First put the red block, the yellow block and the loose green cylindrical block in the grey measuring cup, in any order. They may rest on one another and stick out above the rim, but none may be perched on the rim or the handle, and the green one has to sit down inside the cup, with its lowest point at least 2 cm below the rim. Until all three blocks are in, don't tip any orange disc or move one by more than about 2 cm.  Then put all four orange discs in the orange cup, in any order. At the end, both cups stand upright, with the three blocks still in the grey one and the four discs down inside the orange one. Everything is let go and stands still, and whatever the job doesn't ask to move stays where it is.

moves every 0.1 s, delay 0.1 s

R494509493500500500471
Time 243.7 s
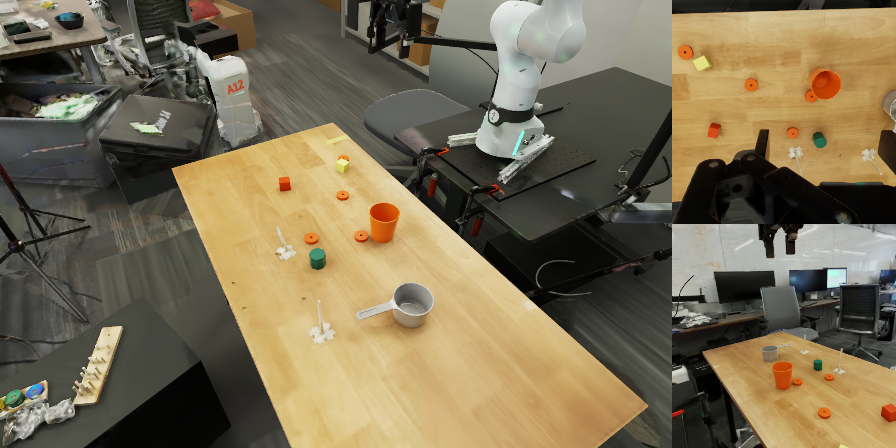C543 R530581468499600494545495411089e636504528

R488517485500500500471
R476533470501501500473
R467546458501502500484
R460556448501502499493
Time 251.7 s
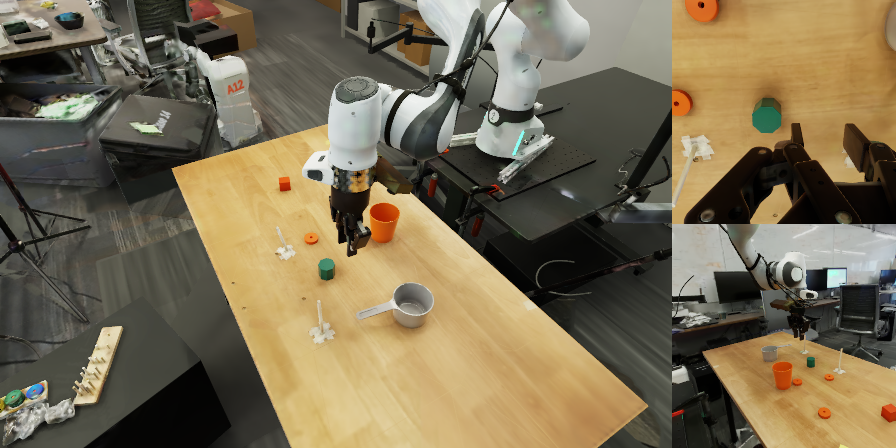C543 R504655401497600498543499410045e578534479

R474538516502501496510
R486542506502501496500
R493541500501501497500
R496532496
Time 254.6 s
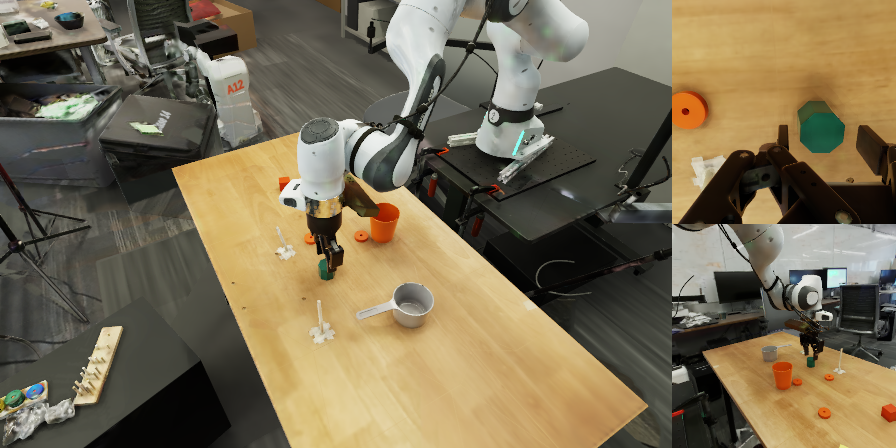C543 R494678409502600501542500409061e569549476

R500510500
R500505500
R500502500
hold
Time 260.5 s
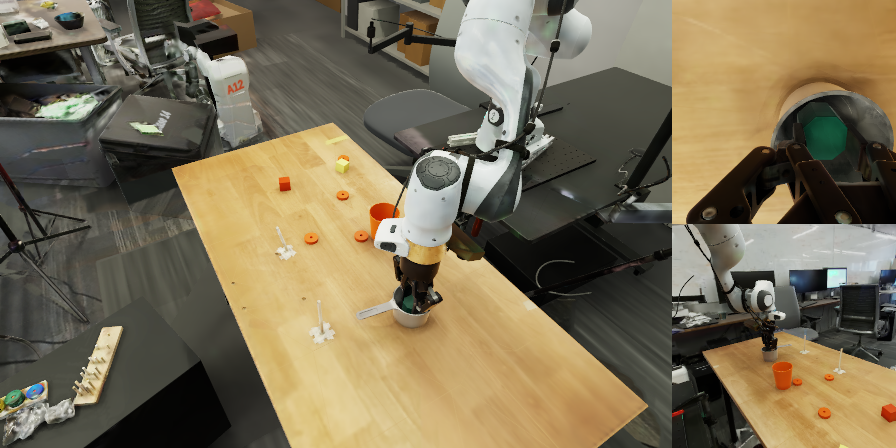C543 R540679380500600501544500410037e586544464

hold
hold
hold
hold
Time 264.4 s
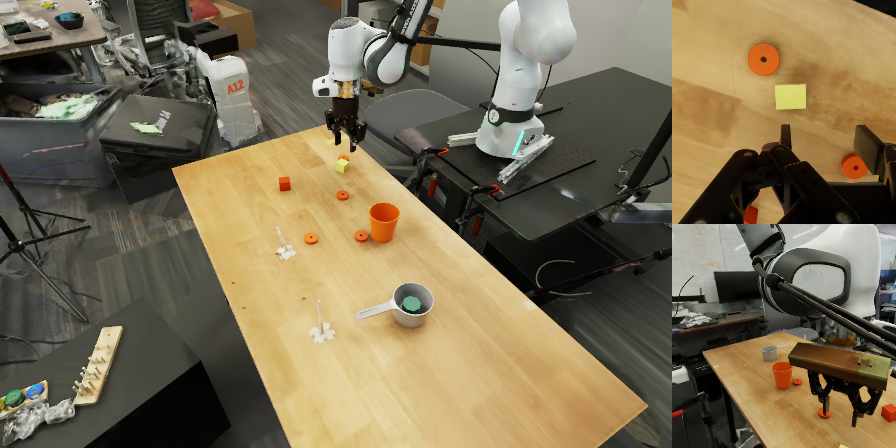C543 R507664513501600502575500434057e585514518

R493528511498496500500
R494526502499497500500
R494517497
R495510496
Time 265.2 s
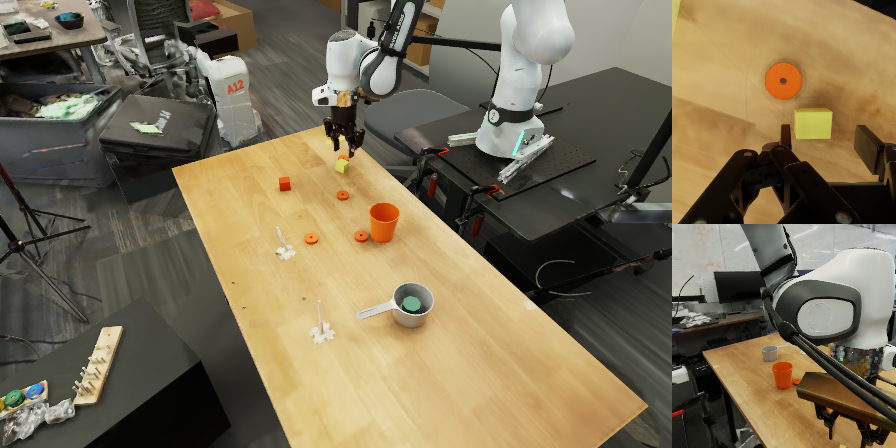C543 R506673518502600502576500436057e578519520

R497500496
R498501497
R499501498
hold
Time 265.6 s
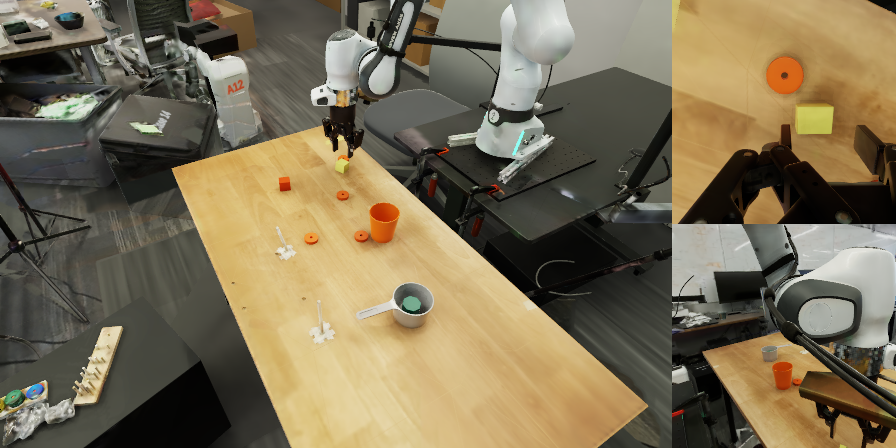C543 R505673517501600501577500437057e577519520

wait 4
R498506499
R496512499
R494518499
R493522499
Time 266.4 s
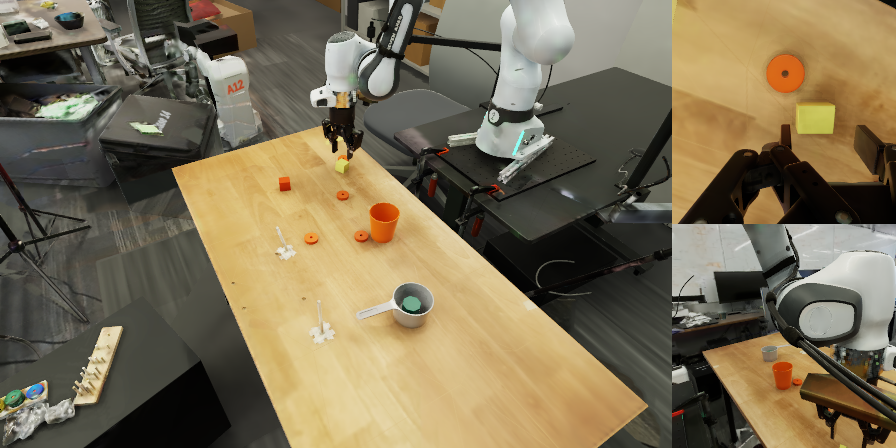C543 R504674517501600501577500437057e576520519

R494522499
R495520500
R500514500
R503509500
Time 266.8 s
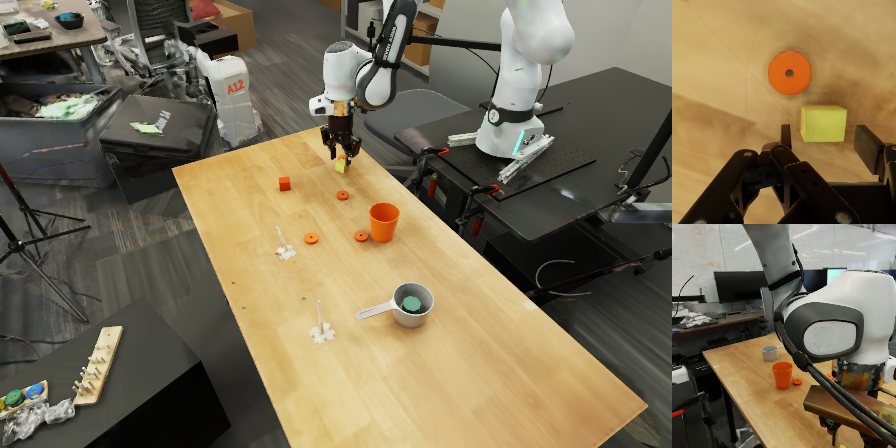C543 R503680517501600501577500437057e572524519

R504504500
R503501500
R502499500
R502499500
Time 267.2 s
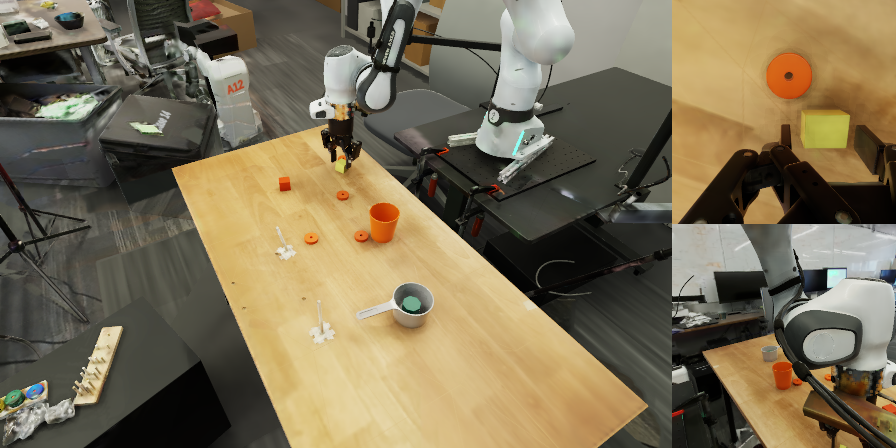C543 R504682517501600501577500437057e570525519

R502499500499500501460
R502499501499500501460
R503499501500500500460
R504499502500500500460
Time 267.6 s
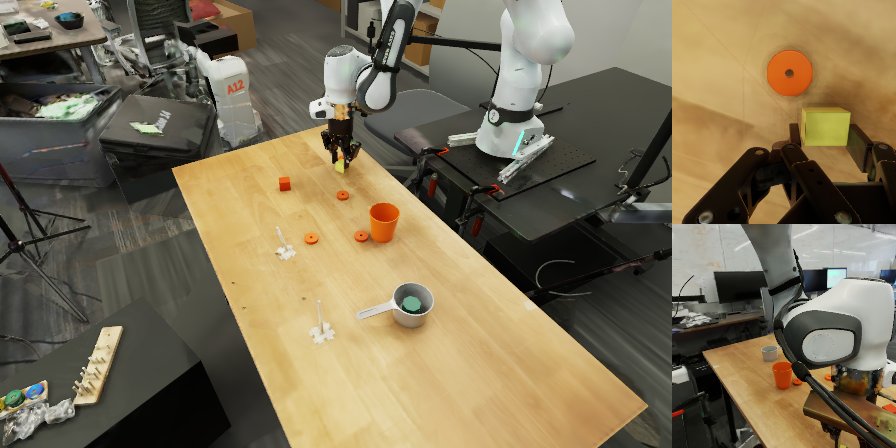C543 R503682516500600500577500437039e570525519

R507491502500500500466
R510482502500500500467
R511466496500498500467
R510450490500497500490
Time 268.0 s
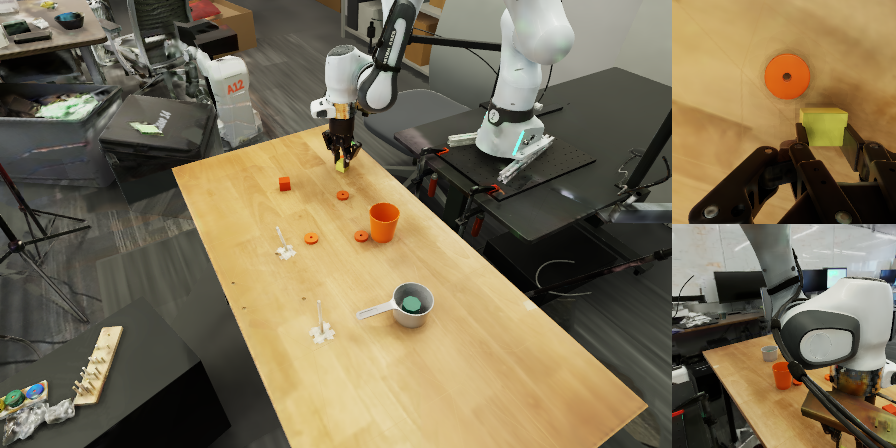C543 R504681517500600500577500437034e572524519

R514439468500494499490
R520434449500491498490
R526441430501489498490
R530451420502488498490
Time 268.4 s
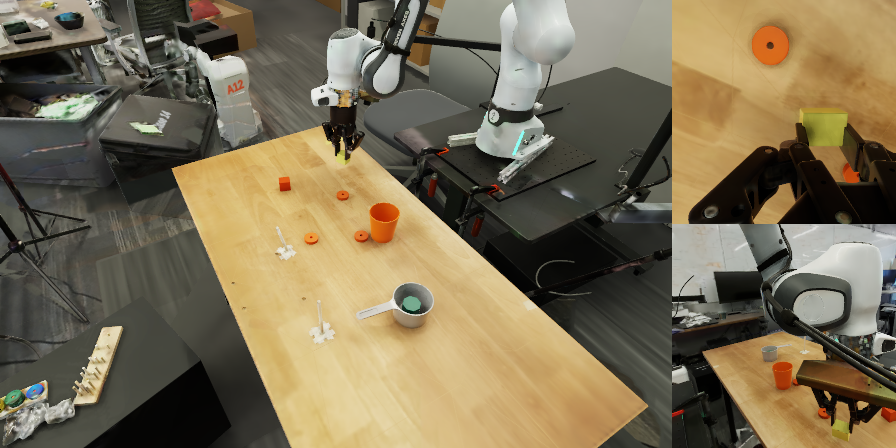C543 R505668507499600498581500442034e581517517

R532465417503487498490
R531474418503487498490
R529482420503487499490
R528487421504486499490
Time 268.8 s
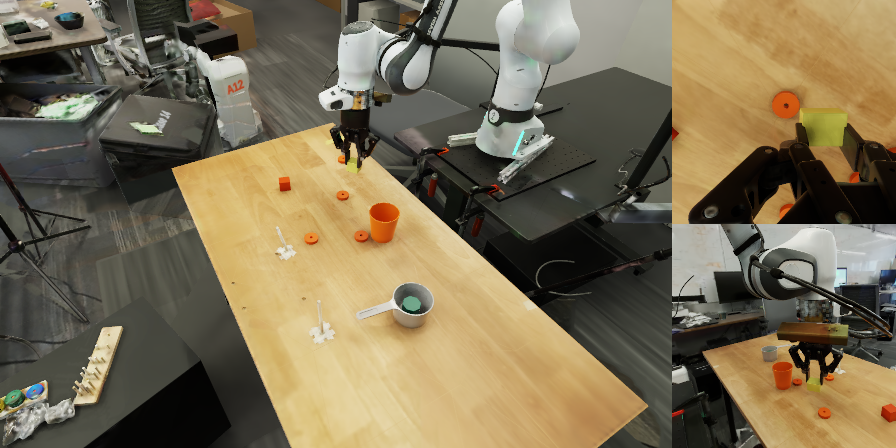C543 R513658479499600497589499455034e591512511

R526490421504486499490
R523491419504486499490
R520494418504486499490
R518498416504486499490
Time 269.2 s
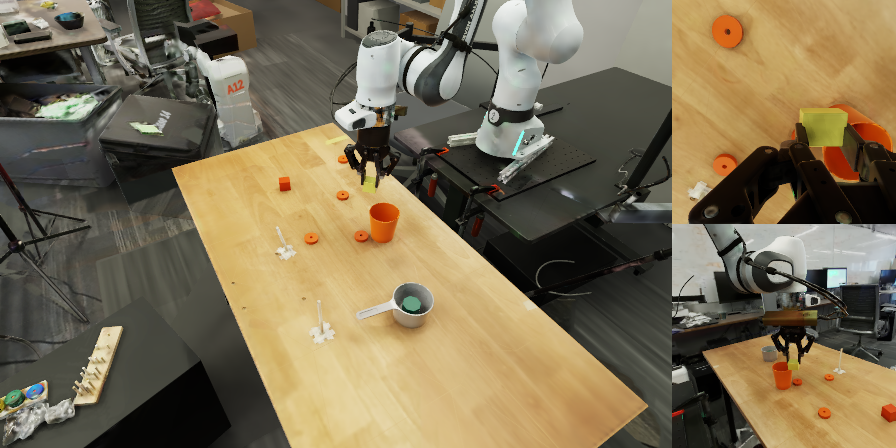C543 R523655453499600497595500470034e593512505

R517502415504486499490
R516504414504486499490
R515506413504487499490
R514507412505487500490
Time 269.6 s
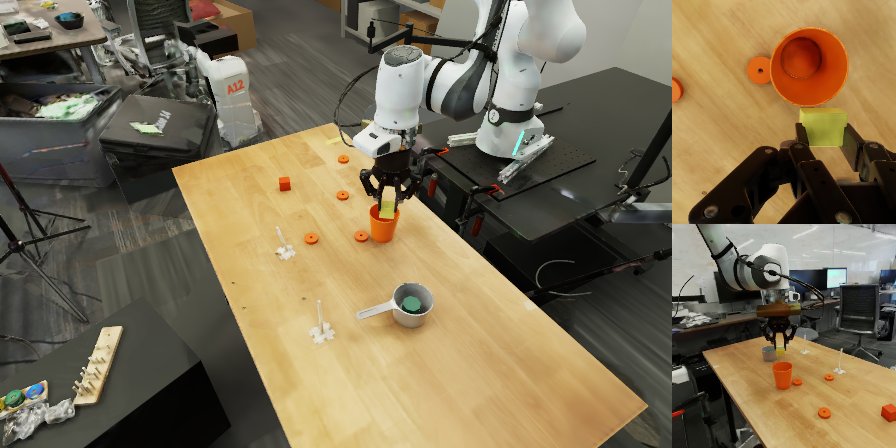C543 R531654427500600496599500486034e592515497

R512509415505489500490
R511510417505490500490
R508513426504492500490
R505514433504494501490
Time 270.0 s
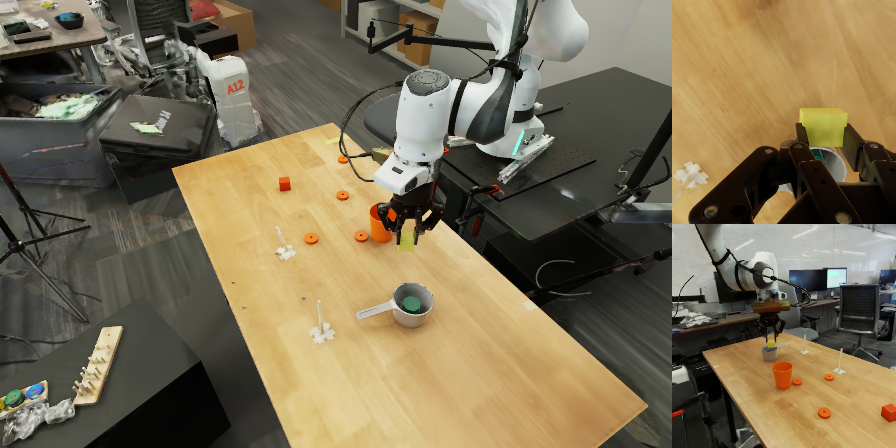C543 R539655401501600497600499501034e588522486

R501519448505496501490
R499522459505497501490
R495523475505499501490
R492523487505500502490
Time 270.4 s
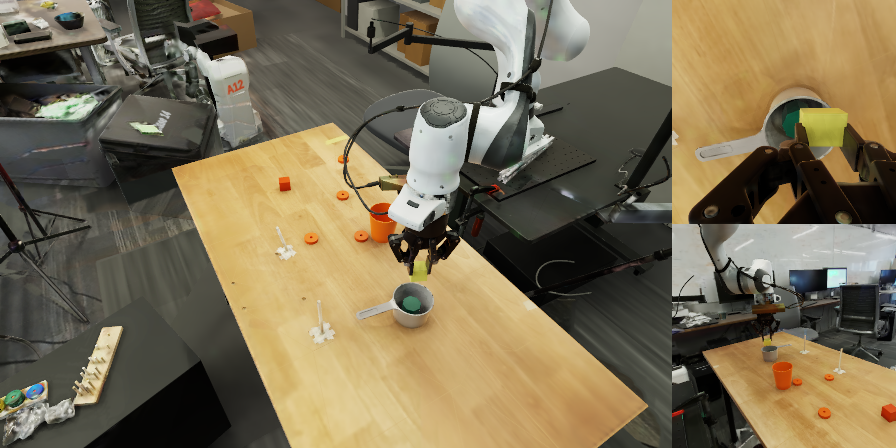C543 R543660385502600496600498507034e585530478

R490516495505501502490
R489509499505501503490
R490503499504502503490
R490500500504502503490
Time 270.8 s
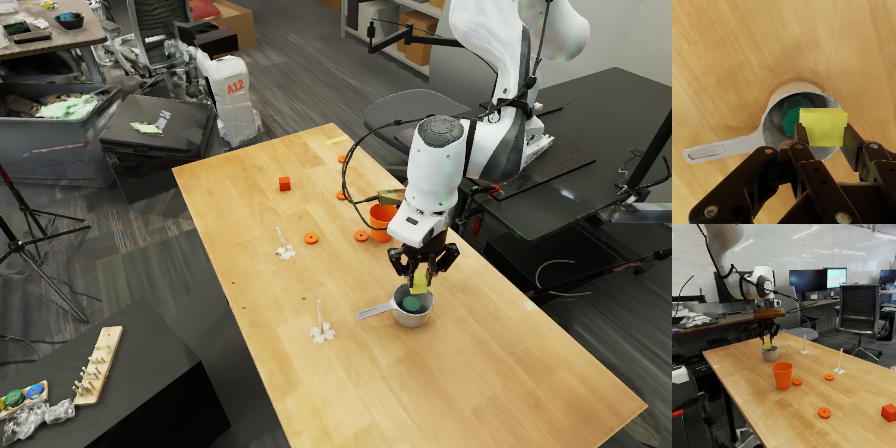C543 R543665383503600497600497508034e583534475

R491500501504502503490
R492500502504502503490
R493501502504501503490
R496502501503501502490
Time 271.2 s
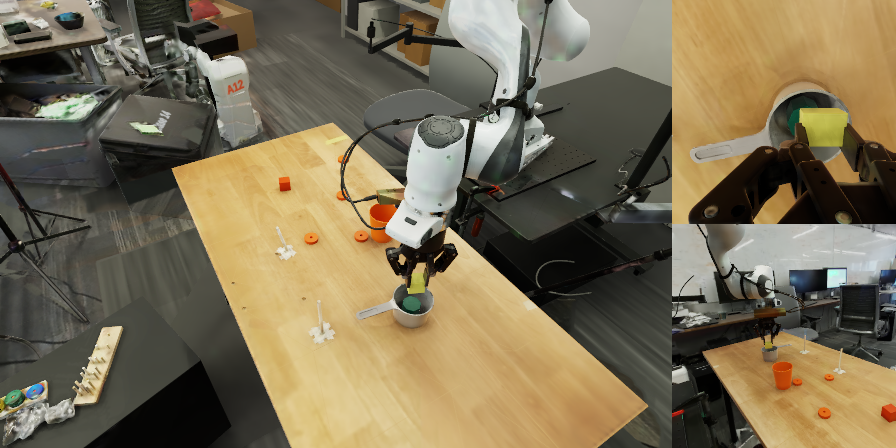C543 R542664383502600498600499507034e583534474

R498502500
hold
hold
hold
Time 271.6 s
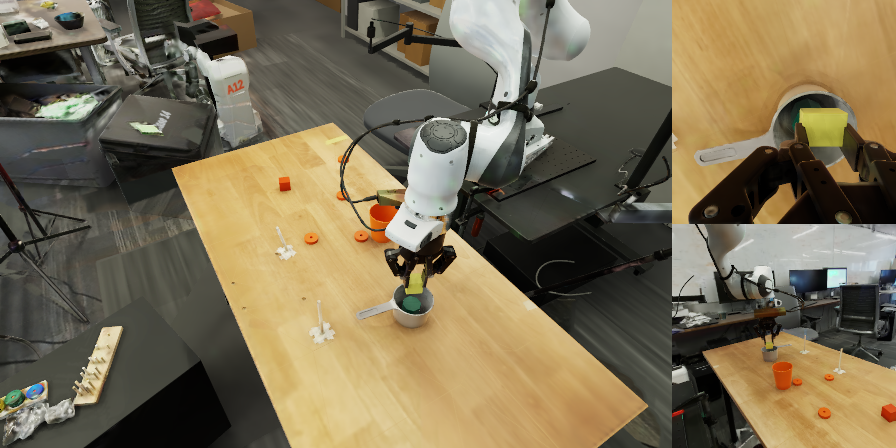C543 R541665383500600501600500506034e583535473

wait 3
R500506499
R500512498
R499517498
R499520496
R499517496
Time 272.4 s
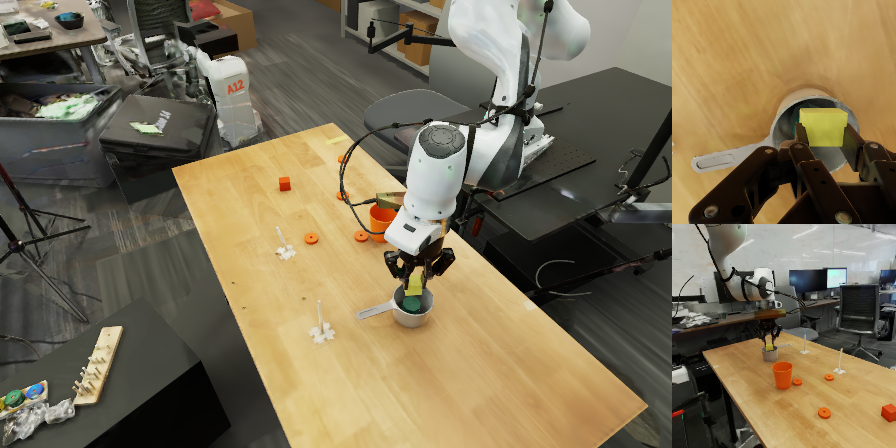C543 R541668384501600502600499507034e583537472

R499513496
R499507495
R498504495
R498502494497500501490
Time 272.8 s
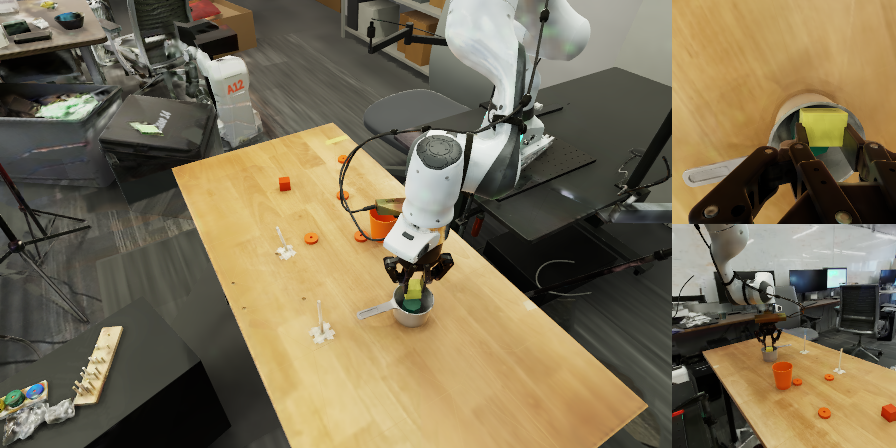C543 R541671384501600503600499507034e582539471

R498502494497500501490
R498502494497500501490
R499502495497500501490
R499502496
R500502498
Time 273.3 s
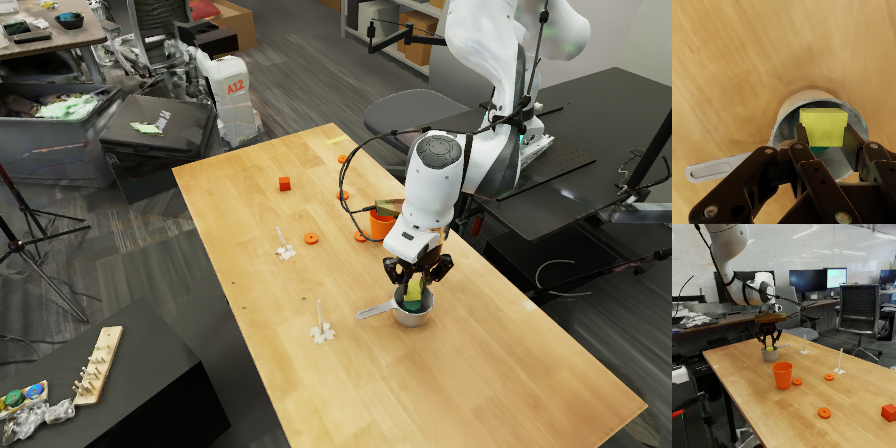C543 R541671383501600501600499507034e582539471

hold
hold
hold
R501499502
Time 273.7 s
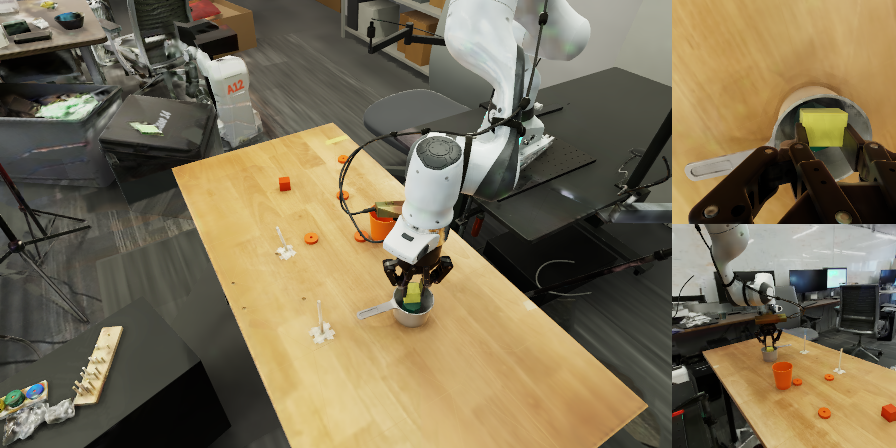C543 R541672382500600500600500507034e582539471

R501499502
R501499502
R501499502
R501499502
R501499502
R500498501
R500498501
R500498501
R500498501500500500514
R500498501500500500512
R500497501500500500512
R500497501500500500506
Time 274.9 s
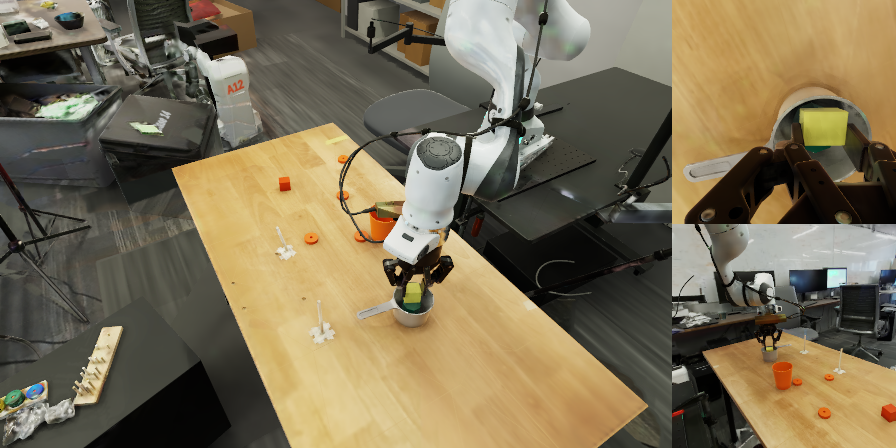C543 R541672382500600500600500507043e582539471

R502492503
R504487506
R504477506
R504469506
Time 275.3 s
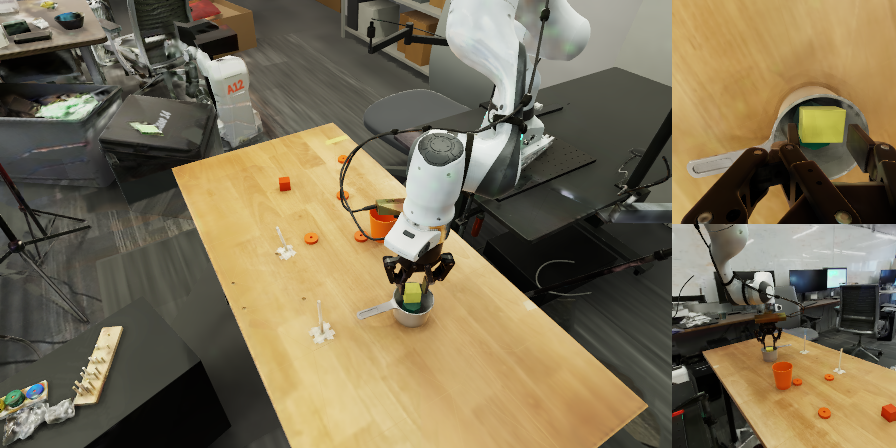C543 R541670383500600500600500507046e582538472

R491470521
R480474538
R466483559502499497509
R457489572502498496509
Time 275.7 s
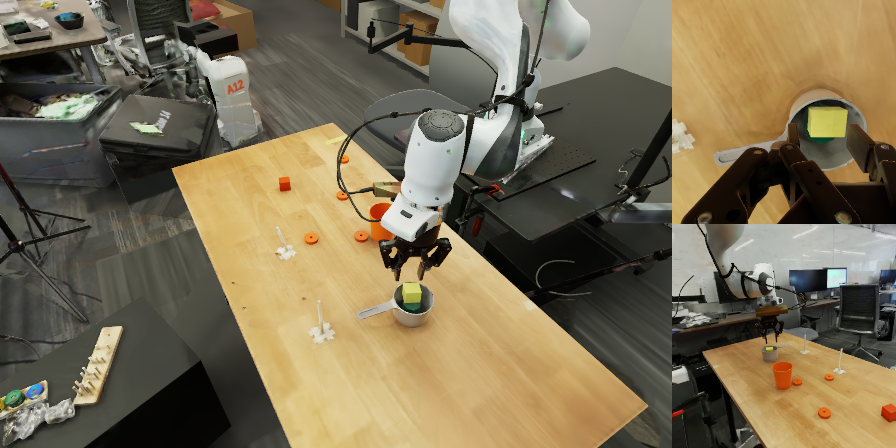C543 R536662387497600499600503506047e584532477

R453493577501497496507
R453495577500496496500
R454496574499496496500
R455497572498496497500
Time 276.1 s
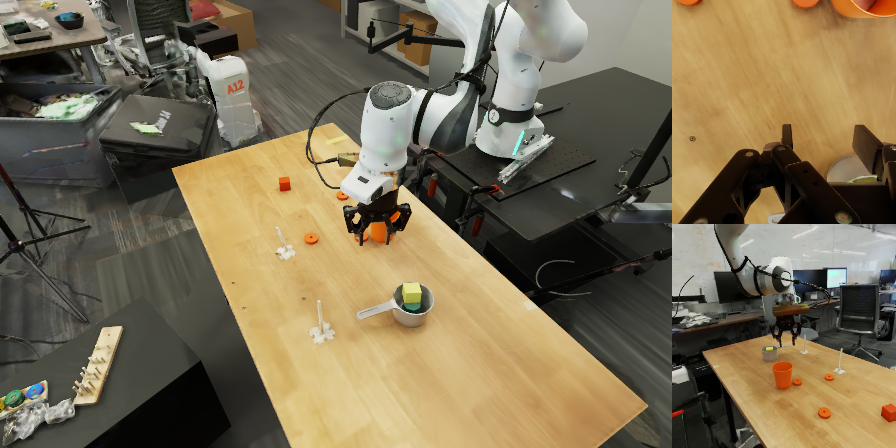C543 R519660411498600502600502508055e580527487

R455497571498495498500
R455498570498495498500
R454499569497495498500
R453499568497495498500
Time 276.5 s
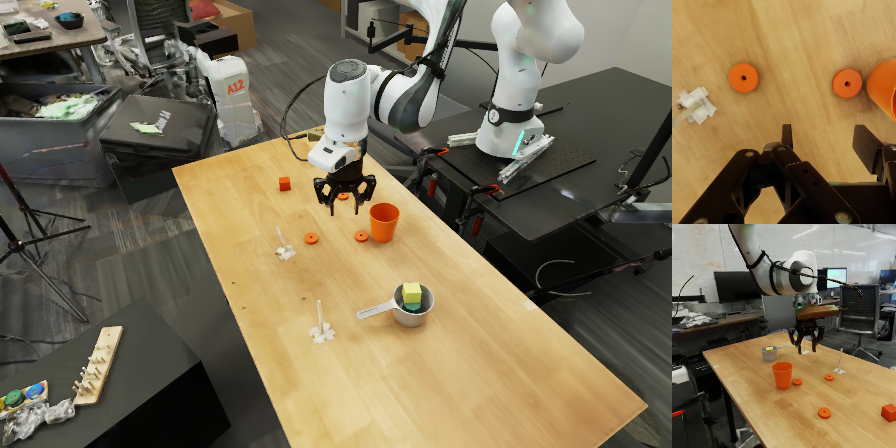C543 R503659435498600503599501511055e576525497

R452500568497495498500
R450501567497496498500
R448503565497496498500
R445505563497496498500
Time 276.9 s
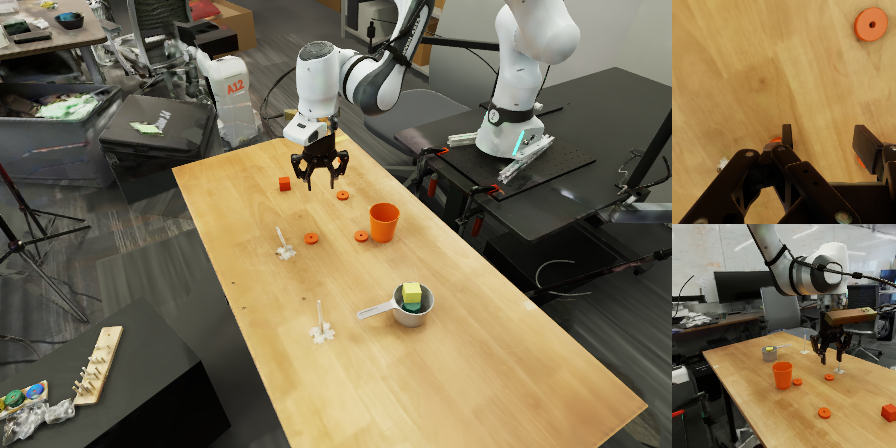C543 R488659460498600503599501513055e573525506

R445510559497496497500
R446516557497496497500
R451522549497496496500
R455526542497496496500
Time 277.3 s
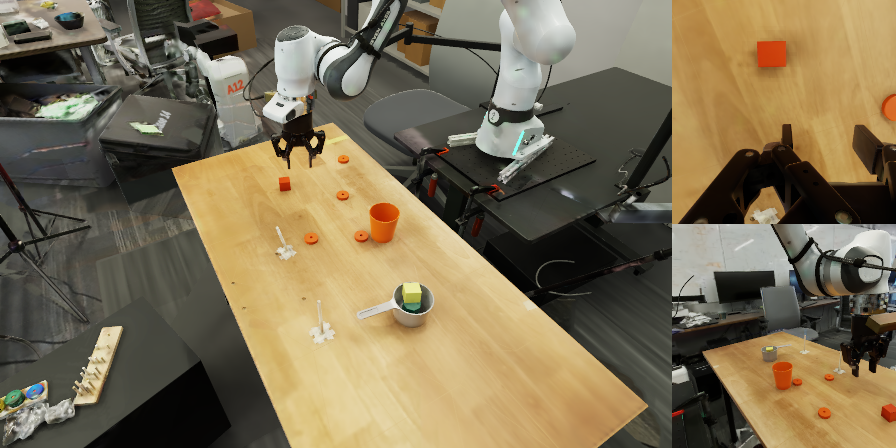C543 R473659482497600503599503516055e568528513

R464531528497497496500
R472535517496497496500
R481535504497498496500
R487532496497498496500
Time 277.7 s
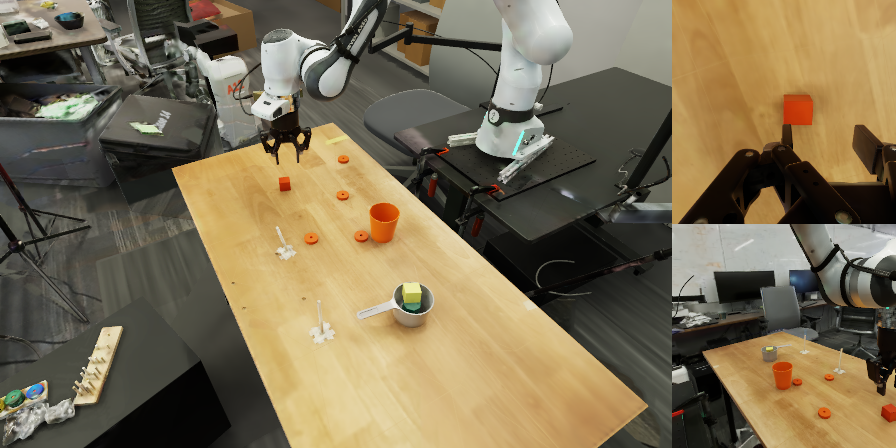C543 R465666495497600503598502517055e562534517

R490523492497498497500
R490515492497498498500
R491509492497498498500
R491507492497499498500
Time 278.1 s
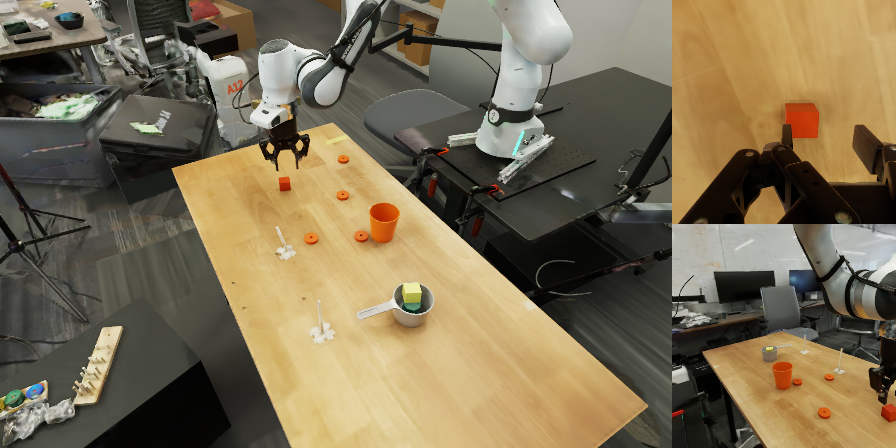C543 R464671495499600503598501518055e559539518

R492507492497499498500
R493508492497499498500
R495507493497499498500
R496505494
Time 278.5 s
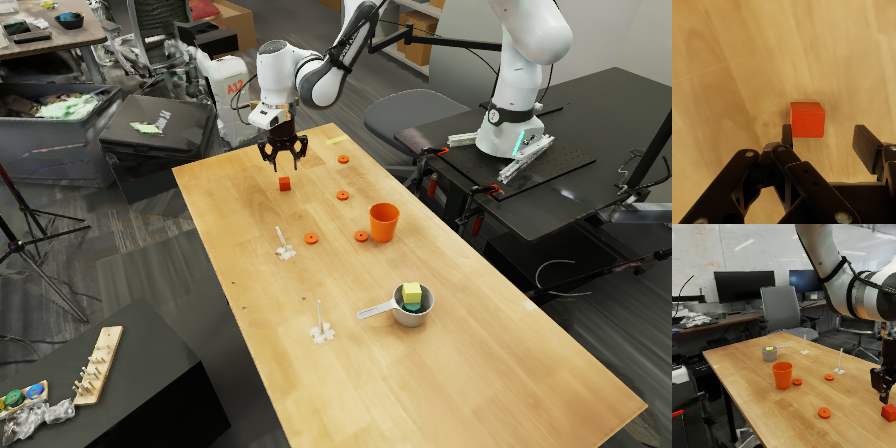C543 R463672494499600502598501518055e558540517

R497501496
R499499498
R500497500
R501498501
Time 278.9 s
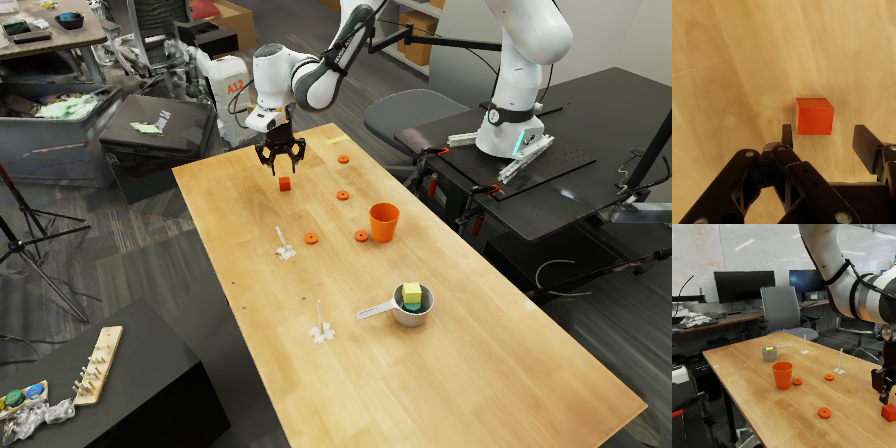C543 R461673493500600500598500519055e557542517

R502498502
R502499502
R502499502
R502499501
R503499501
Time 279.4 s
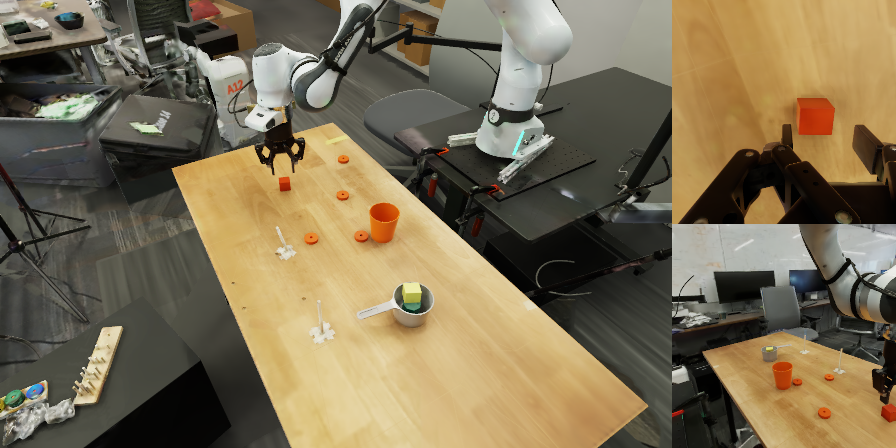C543 R461673493500600500598500519055e557542517

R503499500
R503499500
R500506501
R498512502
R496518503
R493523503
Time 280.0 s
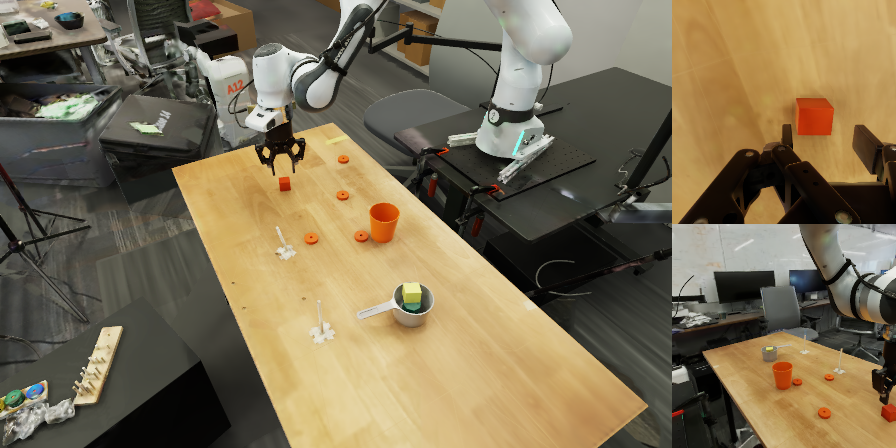C543 R462674493501600500598499519055e556542518

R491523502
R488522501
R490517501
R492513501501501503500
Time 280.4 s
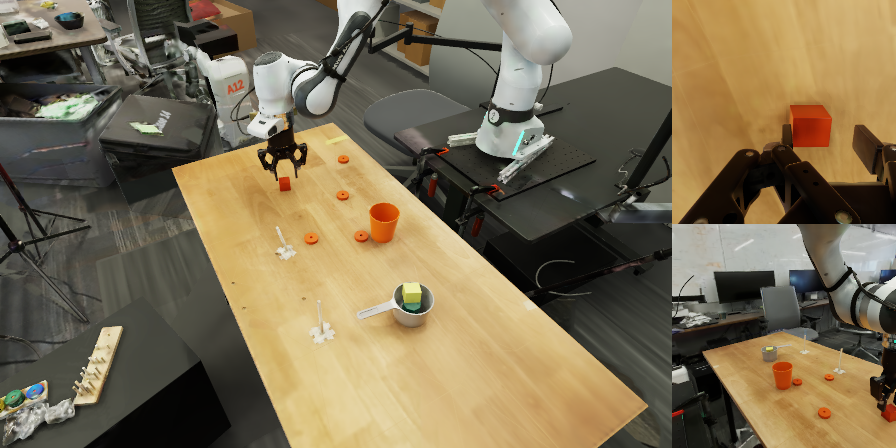C543 R463679494503600500598497519055e555545518

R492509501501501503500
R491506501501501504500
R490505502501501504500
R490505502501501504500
